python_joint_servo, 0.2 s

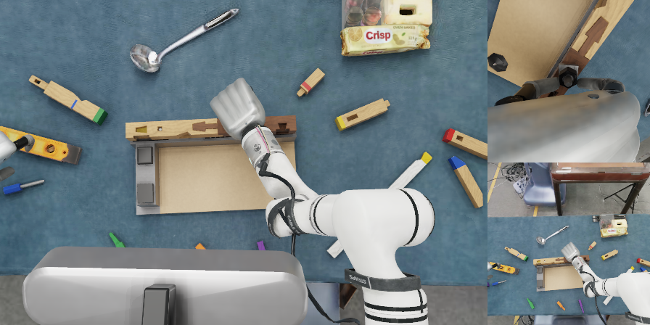R joints 95 -86 -6 -90 -7 49 -46, 468 -26 125, 0 0 -100, 81 58 0, 23, tips 4 98 117, -9 120 146, -17 78 93, -35 75 87, -51 83 81. L joints -33 -49 4 -70 119 68 -26, 373 368 213, -1 -28 -96, 75 -64 18, 40, tips -1 87 125, 19 123 151, 18 80 75, 34 84 73, 51 87 68. Camera 226 -42 1136, 15 0 -99, 0 -100 0
right.servo_j([1.660, -1.494, -0.105, -1.573, -0.125, 0.853, -0.811])
right.gripper.move(0.023)
right.move_thumb(0.004, 0.098, 0.117)
right.move_index(-0.009, 0.120, 0.146)
right.move_middle(-0.017, 0.078, 0.093)
right.move_ring(-0.035, 0.075, 0.087)
right.move_little(-0.051, 0.083, 0.081)
left.servo_j([-0.571, -0.855, 0.065, -1.229, 2.078, 1.190, -0.456])
left.gripper.move(0.040)
left.move_thumb(-0.001, 0.087, 0.125)
left.move_index(0.019, 0.123, 0.151)
left.move_middle(0.018, 0.080, 0.075)
left.move_ring(0.034, 0.084, 0.073)
left.move_little(0.051, 0.087, 0.068)

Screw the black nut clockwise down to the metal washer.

right.servo_j([1.743, -1.551, -0.091, -1.578, 0.097, 0.954, -0.849])
right.gripper.move(0.000)
right.move_index(-0.009, 0.121, 0.146)
left.gripper.move(0.042)
left.move_thumb(-0.001, 0.087, 0.124)
left.move_index(0.019, 0.122, 0.151)
